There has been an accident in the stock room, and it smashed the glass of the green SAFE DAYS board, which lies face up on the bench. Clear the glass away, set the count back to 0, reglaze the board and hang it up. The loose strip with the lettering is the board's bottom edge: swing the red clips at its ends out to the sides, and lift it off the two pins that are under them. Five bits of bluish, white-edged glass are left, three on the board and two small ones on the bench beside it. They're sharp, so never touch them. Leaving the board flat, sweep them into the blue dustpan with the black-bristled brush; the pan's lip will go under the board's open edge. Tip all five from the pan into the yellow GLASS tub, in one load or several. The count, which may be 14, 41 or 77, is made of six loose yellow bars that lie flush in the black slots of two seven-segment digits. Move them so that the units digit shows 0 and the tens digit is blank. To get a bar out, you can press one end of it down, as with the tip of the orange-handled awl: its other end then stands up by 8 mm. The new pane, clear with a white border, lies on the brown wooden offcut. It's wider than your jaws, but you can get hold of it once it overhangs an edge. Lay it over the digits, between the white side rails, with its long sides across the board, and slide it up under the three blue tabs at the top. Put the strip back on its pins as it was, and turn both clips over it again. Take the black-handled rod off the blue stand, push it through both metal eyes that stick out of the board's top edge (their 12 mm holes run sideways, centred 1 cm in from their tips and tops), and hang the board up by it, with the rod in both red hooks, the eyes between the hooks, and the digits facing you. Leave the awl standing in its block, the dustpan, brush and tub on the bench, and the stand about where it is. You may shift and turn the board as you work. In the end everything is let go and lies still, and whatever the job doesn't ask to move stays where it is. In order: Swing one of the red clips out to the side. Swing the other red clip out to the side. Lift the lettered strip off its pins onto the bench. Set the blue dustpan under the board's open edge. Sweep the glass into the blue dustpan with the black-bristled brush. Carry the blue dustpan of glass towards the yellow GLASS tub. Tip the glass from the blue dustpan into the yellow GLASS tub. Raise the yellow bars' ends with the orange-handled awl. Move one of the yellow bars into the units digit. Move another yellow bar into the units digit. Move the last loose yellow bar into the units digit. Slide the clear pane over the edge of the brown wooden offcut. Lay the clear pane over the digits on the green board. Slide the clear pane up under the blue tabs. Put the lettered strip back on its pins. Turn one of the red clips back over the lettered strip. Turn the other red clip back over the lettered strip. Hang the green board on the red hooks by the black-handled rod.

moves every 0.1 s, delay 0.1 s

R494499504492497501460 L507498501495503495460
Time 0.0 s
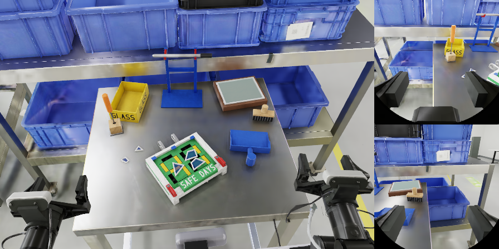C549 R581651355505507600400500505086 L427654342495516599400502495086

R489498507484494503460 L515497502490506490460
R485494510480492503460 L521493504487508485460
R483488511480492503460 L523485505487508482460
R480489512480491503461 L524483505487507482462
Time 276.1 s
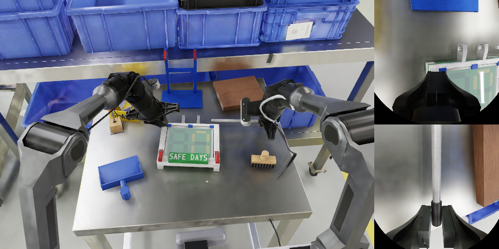C549 R559681410503591542496542409014 L481677403532591525405530509000

R488509499498501501490 L501503499
R489510498 L501503499
R489510497497501501490 L500503499
R488510497497500501490 L500502499
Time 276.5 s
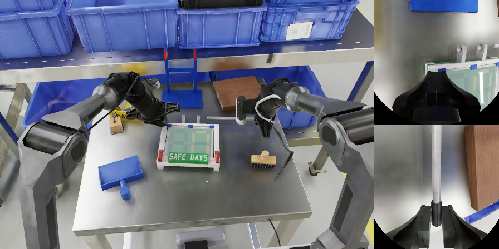C549 R556680411503590544496544411014 L481677403532591526405531509000

R489510497497500501490 L500502499
R489510497497500501490 L500502499
R492511496496501501490 L500502499
R495512495496501501490 L500502499
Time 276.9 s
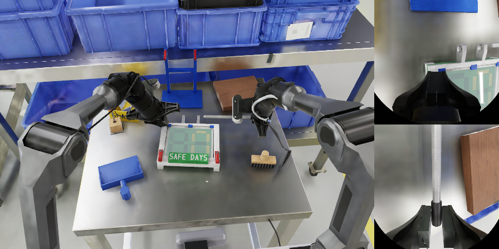C549 R553679412503589546496546411014 L481677403532591526405531509000

R497513494496501501490 L500502499
R497513494495501501490
R497513494495501501490
R497513494496501501490
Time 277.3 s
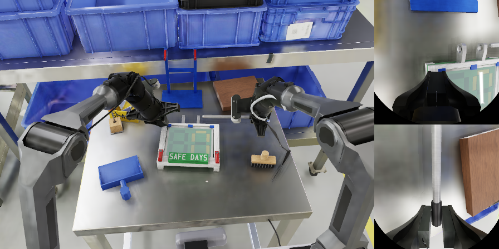C549 R553679412503589546497546411014 L481677403532591526405531509000

R497511495496501501490
R497507496
R499505497
R499502498
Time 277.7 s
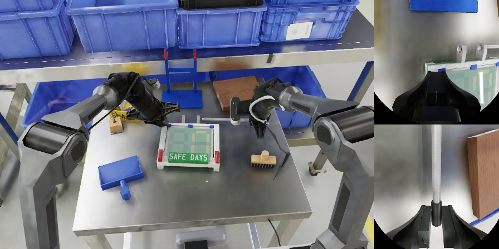C549 R552682411503590543495543410014 L481677403532591526405531509000

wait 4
R499500501500499500490
R497500501
R497500501
R498499501
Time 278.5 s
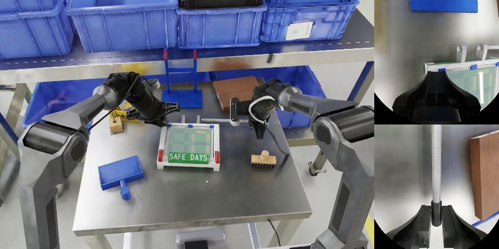C549 R552682410503591542495542409014 L481677403532591526405531509000

R499499501
hold
R500498502
R500498502
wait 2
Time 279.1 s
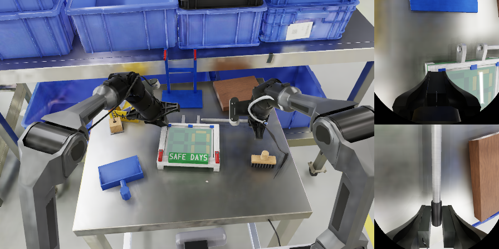C549 R551682411502591542496542409014 L481677403532591526405531509000

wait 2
R497499500501499500490
R494498501
R495498501
R495499501
R494500501
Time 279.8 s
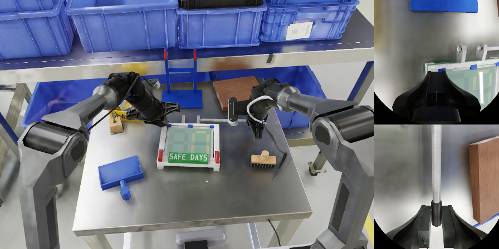C549 R550682411502591542497542409014 L481677403532591526405531509000

R492500501
R489500502501500501490
R489500502
R490500502
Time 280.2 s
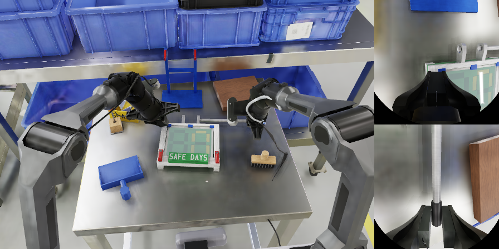C549 R550682410503591541496542409014 L481677403532591526405531509000

R490500502
R490500502
R490500502
R490500502
R490500502
R490500502
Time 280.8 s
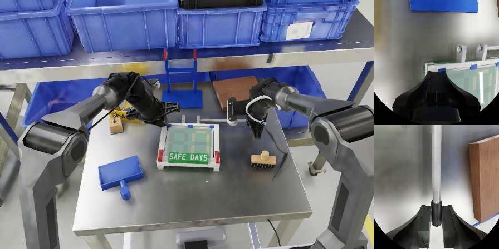C549 R550682410504591542496542409014 L481677403532591526405531509000

R494500502
R497501502
R500501501501499501490
R502501501
R503501501
R504501501
R504500501
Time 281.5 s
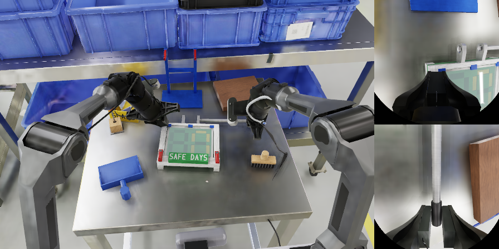C549 R550682411503591542496542409014 L481677403532591526405531509000

R505500500501499502490
R505500500
R505500500
R505498500
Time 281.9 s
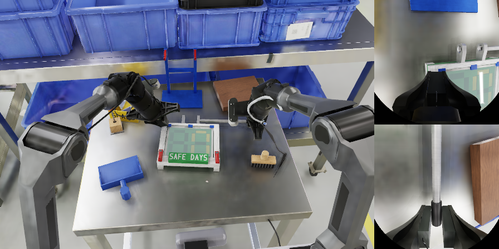C549 R550683411501591542497542409014 L481677403532591526405531509000

R505498500
R505498500
R505498500
R504498500
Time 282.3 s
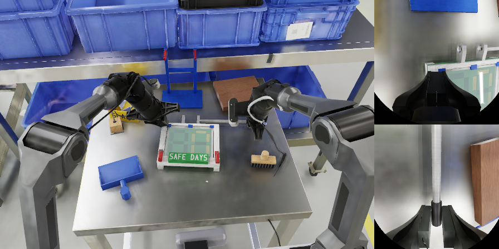C549 R550683411501591542497542409014 L481677403532591526405531509000

R503498500
R502498500
hold
hold
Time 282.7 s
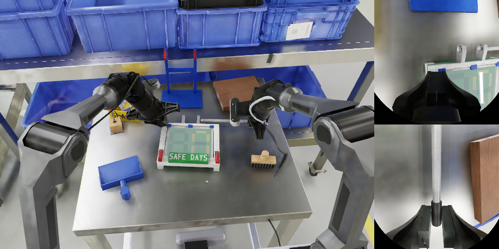C549 R551683411501591542497542409014 L481677403532591526405531509000

hold
hold
R499499500
R498498499
R498499499
R498499499
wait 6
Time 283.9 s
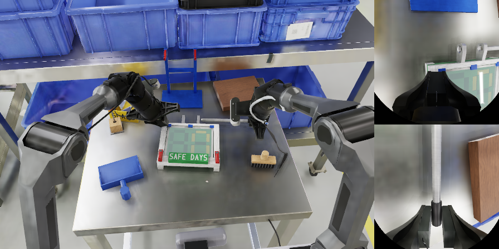C549 R551682411500590543496543410014 L481677403532591526405531509000

hold
R497500501
R495500502
R495500502
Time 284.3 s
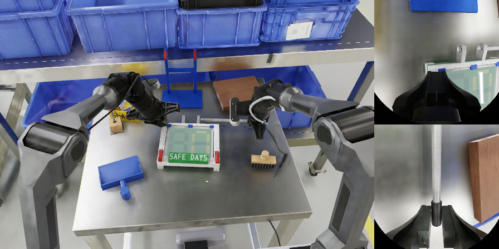C549 R551682410500591542496542410014 L481677403532591526405531509000

R495501502
R495502502
R494502501
R492501501
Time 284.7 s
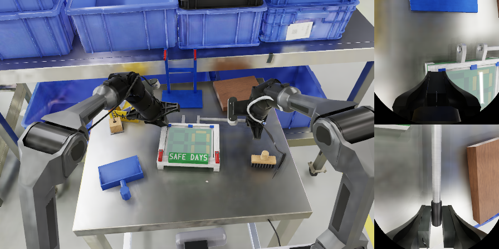C549 R549682410501590543495543410014 L481677403532591526405531509000

R493501502
R495501502
R495501502
R496501502
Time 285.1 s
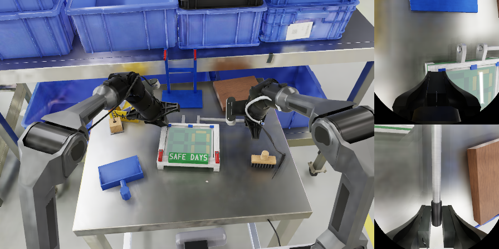C549 R549682410501591542495542410014 L481677403532591526405531509000

R496501502
R496501502
R497501502
hold
hold
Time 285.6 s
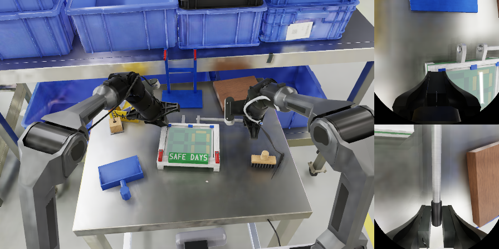C549 R547682411501590543495543410014 L481677403532591526405531509000

hold
hold
R497503501499500498490
R493505501
R489504501
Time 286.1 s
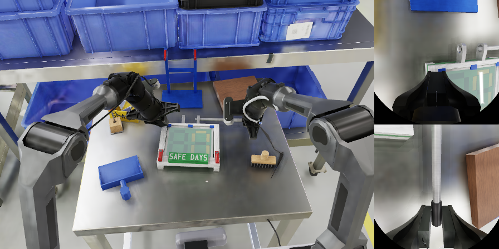C549 R546682411501590543497543410014 L481677403532591526405531509000

R487504500
R487503499
R488503499
R492503499
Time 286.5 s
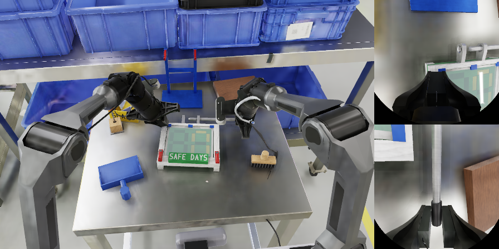C549 R541682412501590543498543410014 L481677403532591526405531509000

R494502498
R496502498
R496501498499502500490
R495501498
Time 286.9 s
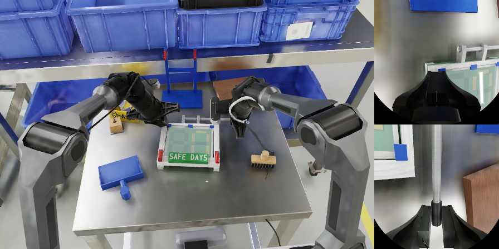C549 R537682412501590543498543410014 L481677403532591526405531509000

R495500498
R495500498500501500490
R499500498
R501500498
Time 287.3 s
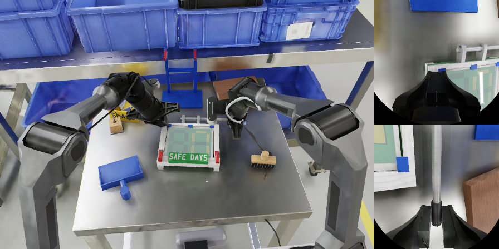C549 R535682412501590543497543410014 L481677403532591526405531509000

R501500498
R502500498
R502500498
R502500498
R501500498
R502500498
R502500498
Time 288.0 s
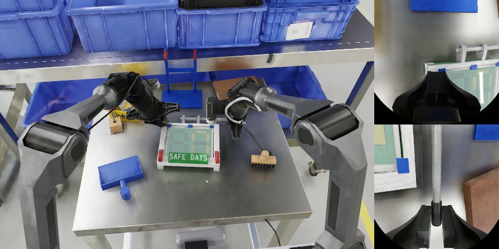C549 R535682412501590543497543410014 L481677403532591526405531509000

R502500499
R502500499
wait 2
R490497504501499501490
R478495509503499502490
R471494510503499502490
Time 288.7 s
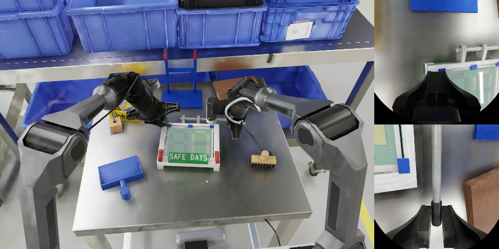C549 R534682412501590543497543410014 L481677403532591526405531509000

R467495509503500502490
R473495507 L497487502502500499500
R478495506 L494472504504499497500
R481494506 L491460506506499496500
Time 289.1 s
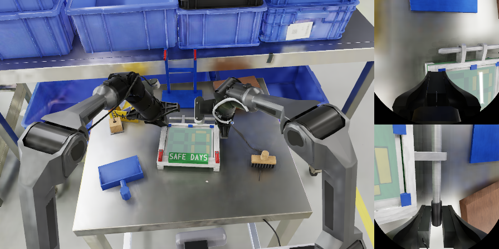C549 R525681413500590544498544410014 L481676403532591526405531508000

R485494506 L491458506507499496500
R490495506 L483458501506500499500
R494495506 L475459495505501502500
R495486505506500502490 L470466484508503506500
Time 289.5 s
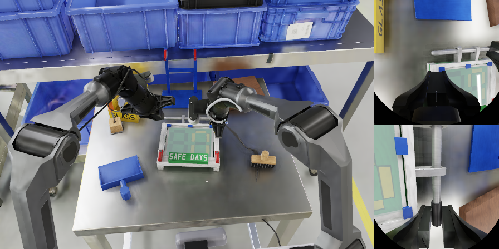C549 R522681413501590544498544410014 L478669404534589529406533508000

R495477505509500503490 L466474476511505509500
R494473504511500504490 L469483476511505510500
R493467504512499504490 L470486477512505510500
R492461505514499505490 L469487477513505511500
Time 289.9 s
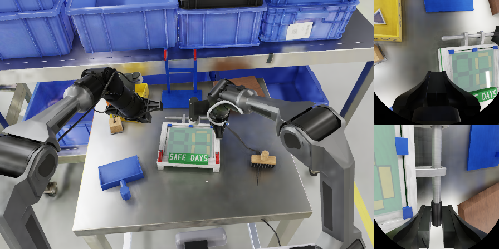C549 R522680412501588548498548412014 L470663394529590533404525516000

R492460505514499505490 L469488477513505511500
R490457507516498505490 L469488477512505511500
R487454510517498505490 L469489476512506511500
R487457512516498505490 L474491482510505510500
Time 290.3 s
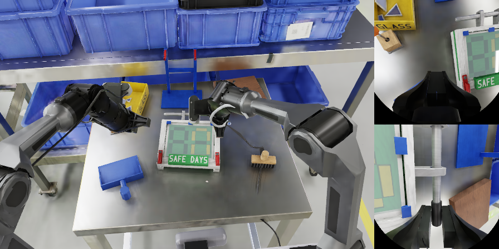C549 R522673411501583556499556417014 L461661383521589540404513524000

R483450516519497505490 L476494481507504509500
R480444519522497505490 L477497479505503509500
R484451518519498506490 L483498487503502507500
R484445519521499506490 L489498497503501505500
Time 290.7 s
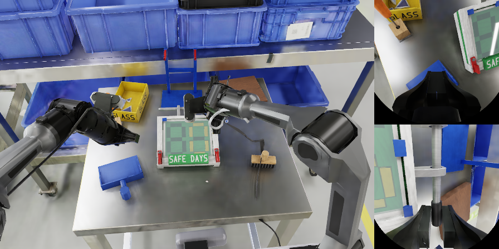C549 R518665412499575566503566425014 L455659373517588544404504528000

R483442519522499506490 L494498504502501503500
R485447517519499507490 L495499505501501503500
R488445514517500507490 L496499506501501503500
R492445511516501506490 L495499506
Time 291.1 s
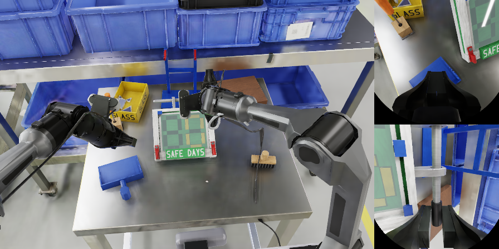C549 R514658415497565576505576435014 L454659372516588545405502530000

R494448509515501505490 L496499505
R498451505513502505490 L497499505
R500454503511503505490 L499499504
R502456502510503505490 L500500502
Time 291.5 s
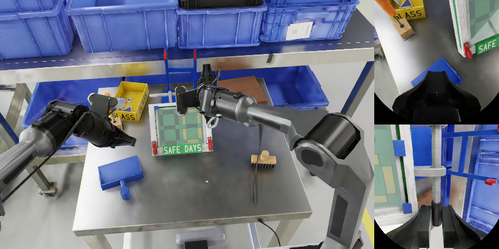C549 R513652415497560580506580440014 L453659373515588545405500530000

R502458503509503505490 L500500501
R503460503508503505490
R503461502508503505490
R503462501508504505490
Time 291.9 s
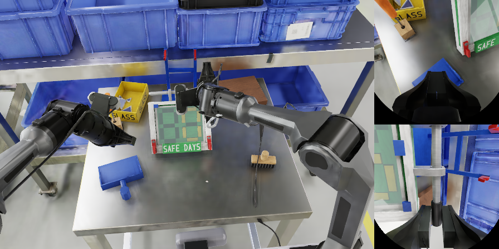C549 R513649413498559581505581441014 L453659373514588545405500530000

R503462501508504505490
R503464503507503506490
R503465505507503506490
R502466506508502505490
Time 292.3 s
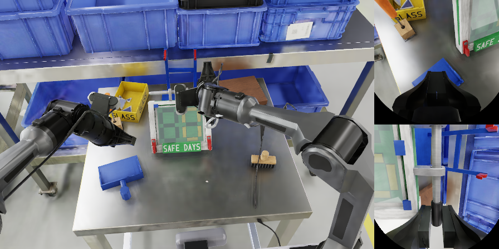C549 R513648411499559580504580441014 L453659373514588545405500530000

R502467507508502505490
R501467508508502505490
R501468508508502505490
R501472507507502505490
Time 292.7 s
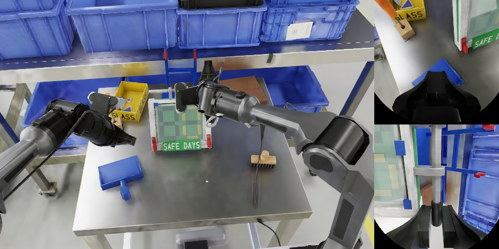C549 R513646412499558581503581442014 L453659373514588545405500530000

R501479505506501504490
R501488503504501502490
R500491502502500503490
R498493501
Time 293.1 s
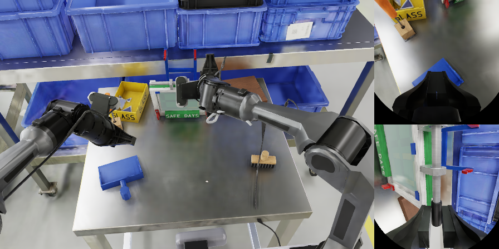C549 R514641414500555584500584445014 L453659373514588545405500530000

R496496499
R495499499
R495499499
R497499500
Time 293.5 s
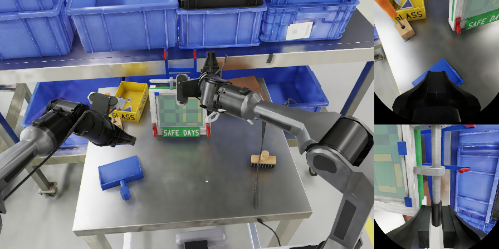C549 R514640413499554584500584446013 L453659373514588545405500530000

hold
hold
hold
hold
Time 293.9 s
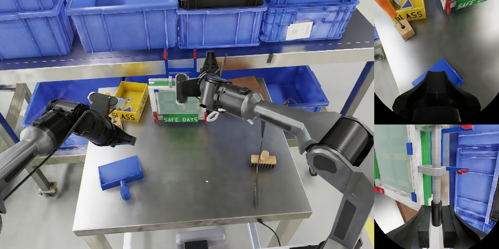C549 R514640414498554584499584446013 L453659373514588545405500530000

hold
hold
hold
hold
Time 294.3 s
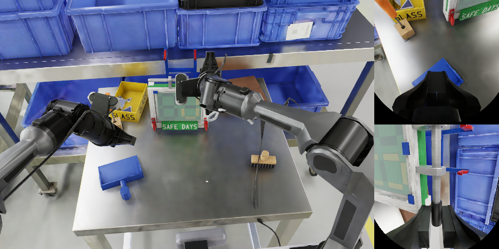C549 R513640413498554584499584446013 L453659373514588545405500530000

hold
hold
hold
hold
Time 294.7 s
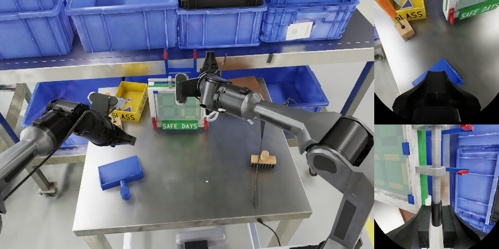C549 R513640413498554584499584446013 L453659373514588545405500530000

hold
hold
hold
hold
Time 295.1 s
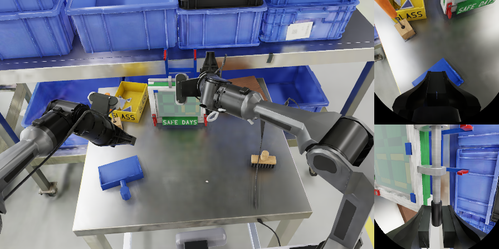C549 R513640413498554584499584446013 L453659373514588545405500530000

hold
hold
hold
hold
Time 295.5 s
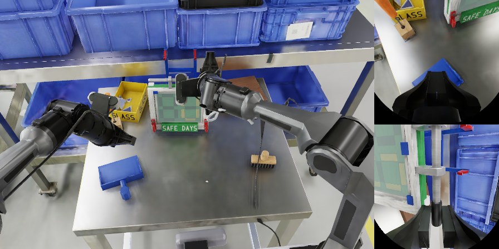C549 R513640413498554584499584446013 L453659373514588545405500530000

hold
hold
hold
hold
